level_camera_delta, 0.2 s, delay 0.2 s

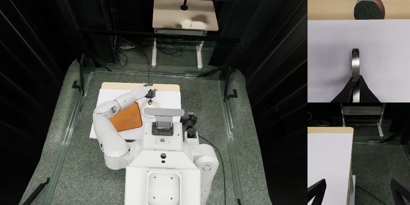R 315 1303 606, 3 38 92, 100 0 -3, 89. L 13 1409 846, 20 96 21, 98 -19 -8, 8. Camera 1432, 2 87 48, 100 -2 0

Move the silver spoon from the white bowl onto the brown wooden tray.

L501491501500500499492
